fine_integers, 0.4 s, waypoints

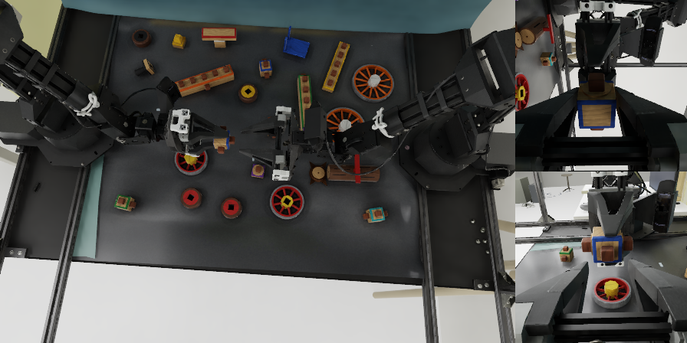R -62 21 177, -1 100 0, 100 1 1, 37. L -59 68 178, 0 -100 -1, 0 -1 100, 31. Camera -307 -14 811, 27 1 -96, 7 -100 1
-6245,2128,17702,-11970,-12164,-12089,3686,-5852,6793,17753,15758,-2,-11,3065

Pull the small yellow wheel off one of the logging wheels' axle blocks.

-6288,3861,17733,-11958,-12216,-12093,3562,-5879,6796,17738,15760,-21,-2,0
